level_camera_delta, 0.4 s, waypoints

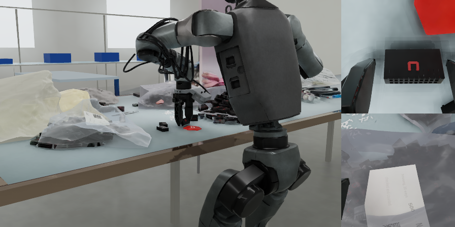R 278 58 1323, -71 60 38, 49 2 87, 82. L 43 228 1133, 0 100 -2, -56 -1 -83, 52. Camera 242, 0 18 98, 100 0 0

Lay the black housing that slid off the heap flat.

R500500500500500500501 L500500500500499500477
